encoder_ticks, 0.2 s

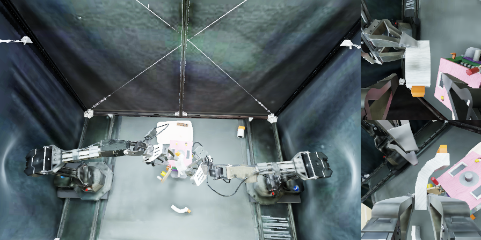R joints 3 -15 24 -24 32 64, 14 -23 282, 17 77 -62, 75 -50 -42, 16. L joints 13 -18 23 -21 33 -68, 48 38 304, -2 -81 -59, -6 59 -80, 64. Camera -212 12 1254, 44 -1 -90, 2 -100 2
2087,1878,2319,1772,2410,2776,16,2199,1845,2308,1811,2418,1276,64

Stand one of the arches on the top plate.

2087,1878,2319,1772,2410,2776,0,2189,1876,2288,1794,2394,1294,65
